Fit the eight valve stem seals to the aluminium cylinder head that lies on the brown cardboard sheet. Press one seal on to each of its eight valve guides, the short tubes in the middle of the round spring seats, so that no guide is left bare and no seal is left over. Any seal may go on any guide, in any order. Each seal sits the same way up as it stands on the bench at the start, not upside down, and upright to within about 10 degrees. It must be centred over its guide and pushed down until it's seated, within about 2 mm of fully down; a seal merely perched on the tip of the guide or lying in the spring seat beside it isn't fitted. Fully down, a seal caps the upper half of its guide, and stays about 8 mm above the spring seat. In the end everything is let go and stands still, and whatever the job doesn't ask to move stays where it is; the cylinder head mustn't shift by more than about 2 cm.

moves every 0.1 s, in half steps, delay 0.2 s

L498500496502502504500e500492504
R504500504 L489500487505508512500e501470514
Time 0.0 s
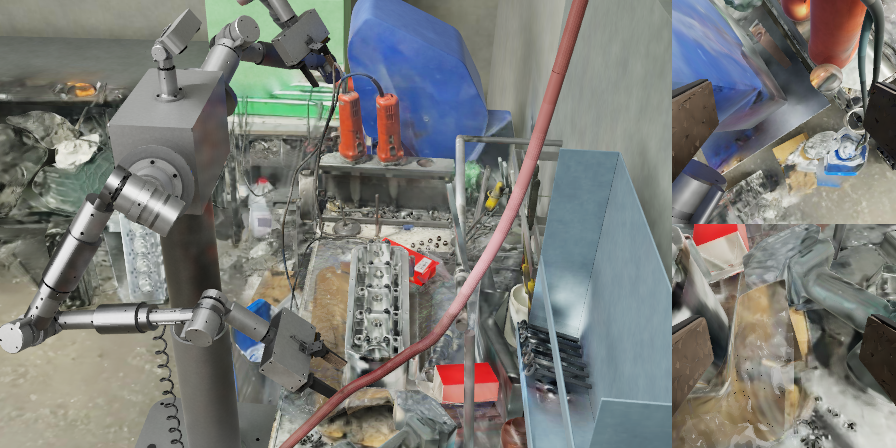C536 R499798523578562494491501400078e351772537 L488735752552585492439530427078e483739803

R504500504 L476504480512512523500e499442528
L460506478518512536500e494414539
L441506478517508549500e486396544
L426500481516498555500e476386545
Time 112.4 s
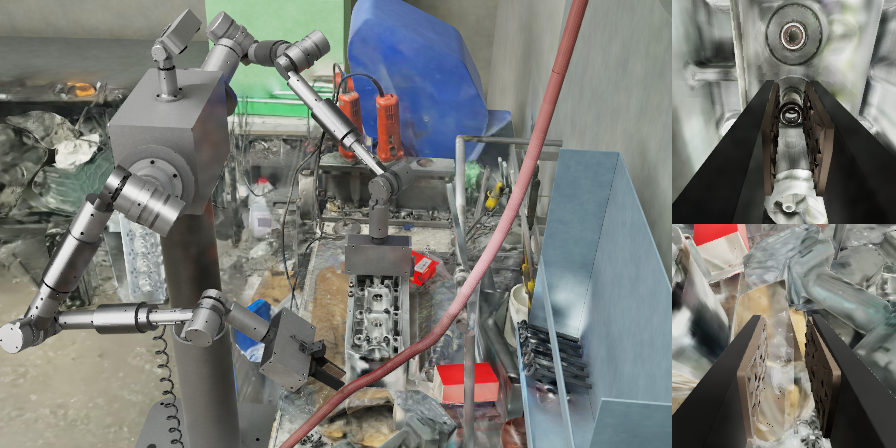C536 R499797523578562494491501400019e351772537 L520809600500600501600500494012e469687662

L500506502e513500507
L500504500
L500504500
L502506500
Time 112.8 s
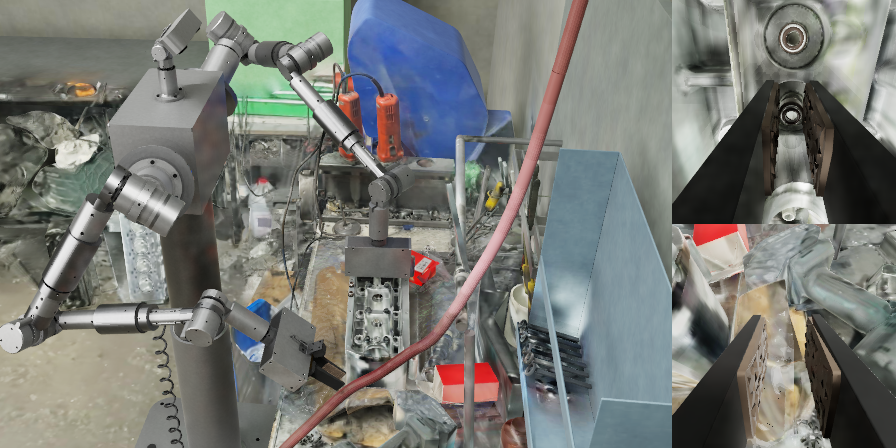C536 R499797523578562494491501400019e351772537 L520811601501600501600500494012e471688662

L502504502
L498502502
hold
hold
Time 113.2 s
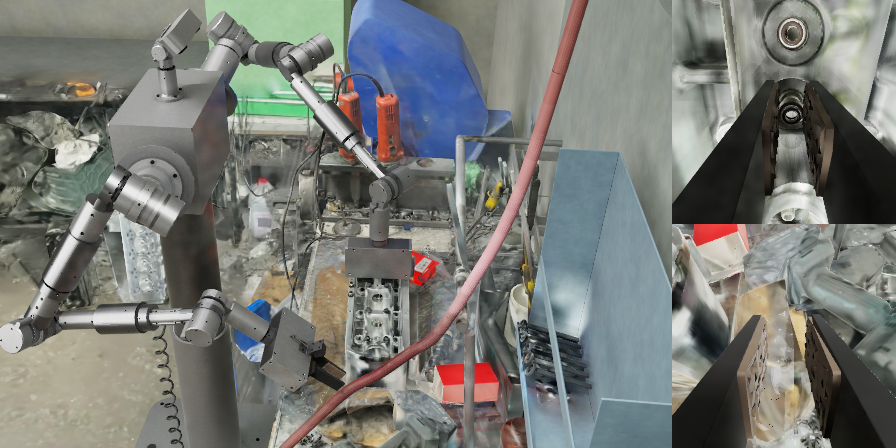C536 R499797523578562494491501400019e351772537 L520811600500600501600500494012e471689662

hold
L500500500500500500514
L500500500500500500507
hold
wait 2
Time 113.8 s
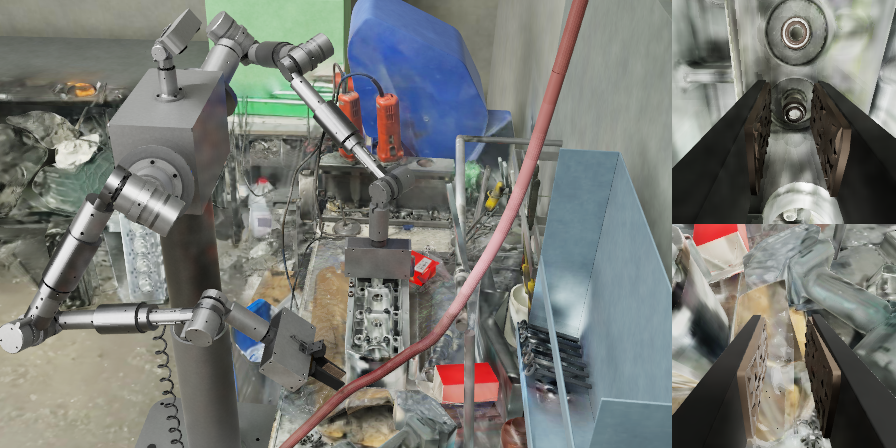C536 R499797523578562494491501400019e351772537 L519811600500600501600500494019e471689662

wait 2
L500494502
L500488504
L500482504
L501478506
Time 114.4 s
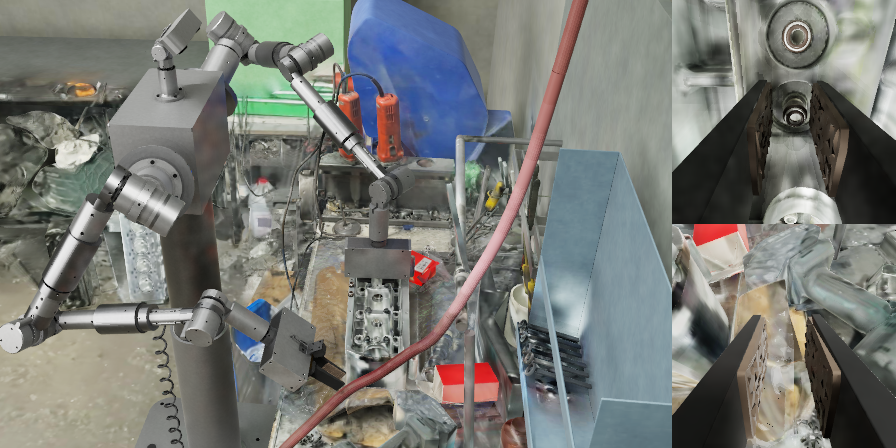C536 R499797523578562494491501400019e351772537 L519811600500600501600500494019e471688662

L502486504
L500496500
hold
hold
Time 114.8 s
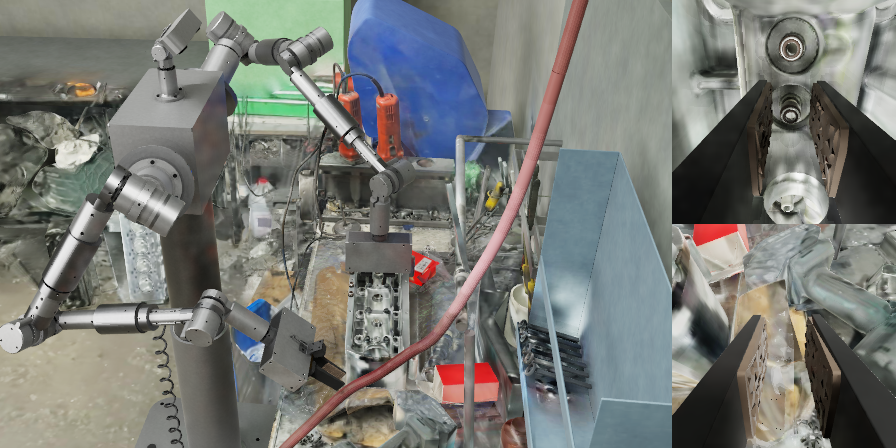C536 R499797523578562494491501400019e351772537 L520808602500600501600500494019e471684663

L504450502e495468507
L504356504e480406518
L498338502e472396521
L500414496e483446512
L500480496
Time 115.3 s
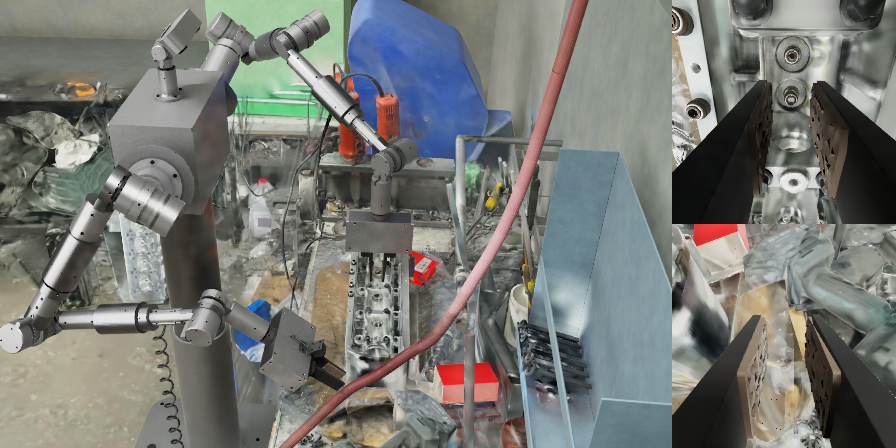C536 R499797523578562494491501400019e351772537 L520790603500600501600500495019e469675665

hold
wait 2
L515504513e509498505
L553512545498500500500e528492519
L596524593496500500500e552488535
